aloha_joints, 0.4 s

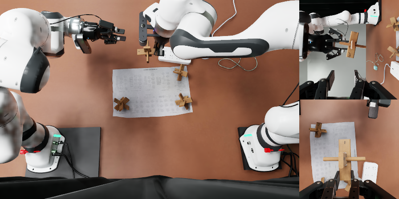R joints -8 8 67 -113 -9 125 -27, 334 -13 312, 7 14 -99, 100 0 8, 27. L joints 96 -24 -110 -137 -109 73 -129, 407 132 315, -16 -99 1, 0 -1 -100, 46. Camera -165 29 1102, 33 -1 -94, -1 -100 1
[1.672, -0.413, -1.913, -2.388, -1.906, 1.282, -2.251, 0.52, -0.145, 0.137, 1.176, -1.971, -0.154, 2.187, -0.477, 0.30]

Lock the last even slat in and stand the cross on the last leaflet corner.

[1.819, -0.462, -1.904, -2.360, -1.793, 1.151, -2.215, 0.52, 0.132, 0.386, 1.025, -1.824, -0.523, 2.116, -0.400, 0.01]
